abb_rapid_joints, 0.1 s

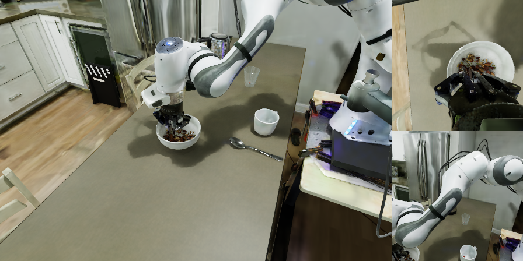R joints 20 42 17 -89 -27 130 -49, 610 368 48, 12 -12 -99, -98 -16 -10, 14. Camera 264 915 620, 31 -68 -67, -91 -41 0
MoveAbsJ [19.7,42.2,16.9,-89.0,-26.9,130.4,-48.6], vmax, fine, tool0;
g_MoveTo 14.3;

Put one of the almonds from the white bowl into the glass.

MoveAbsJ [21.2,43.4,15.6,-87.3,-27.8,128.3,-46.7], vmax, fine, tool0;
